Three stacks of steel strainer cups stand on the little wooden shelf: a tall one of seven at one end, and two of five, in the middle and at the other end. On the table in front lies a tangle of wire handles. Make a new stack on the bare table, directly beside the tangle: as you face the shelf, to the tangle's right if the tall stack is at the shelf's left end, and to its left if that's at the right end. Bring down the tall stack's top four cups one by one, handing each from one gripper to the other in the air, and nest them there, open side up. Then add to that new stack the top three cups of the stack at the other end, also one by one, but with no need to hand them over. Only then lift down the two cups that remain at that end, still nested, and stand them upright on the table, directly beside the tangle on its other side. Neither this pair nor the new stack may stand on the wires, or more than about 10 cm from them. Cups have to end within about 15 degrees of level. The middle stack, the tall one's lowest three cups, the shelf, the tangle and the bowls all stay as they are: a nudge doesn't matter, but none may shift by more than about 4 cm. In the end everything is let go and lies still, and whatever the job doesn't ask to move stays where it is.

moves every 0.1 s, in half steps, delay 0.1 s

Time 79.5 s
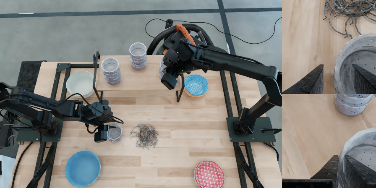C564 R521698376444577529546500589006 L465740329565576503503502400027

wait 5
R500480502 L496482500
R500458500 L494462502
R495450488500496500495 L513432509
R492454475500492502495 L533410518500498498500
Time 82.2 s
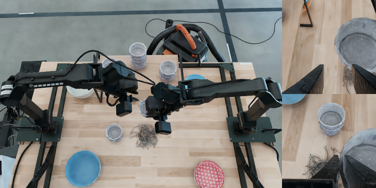C564 R502700325436577495492500600006 L494693342565576506508501400027

L556528504
L542532503
L528528504
L512516501
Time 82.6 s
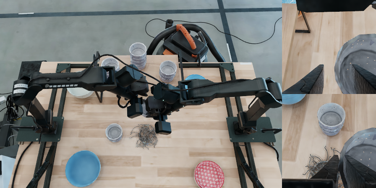C564 R502700325436577495492500600006 L502699343565576506507501400027

L504506500
hold
hold
hold
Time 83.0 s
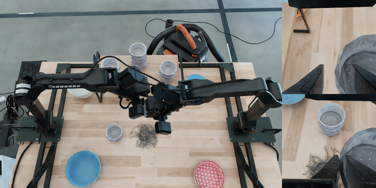C564 R502700325436577495492500600006 L503701343564576506507501400027

hold
L500500500500500500473
L502498500500500500473
L500500500500500500484
L500498500500500500494
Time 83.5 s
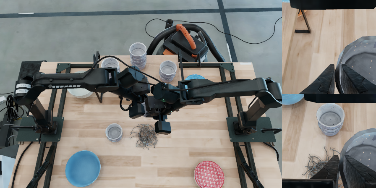C564 R501700325436577495493500600006 L504701343565576506508501400006

L500500500500500500494
L500500500500500500494
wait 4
R500500500500500500524
R500498500500500500524
R500500500500500500518
hold
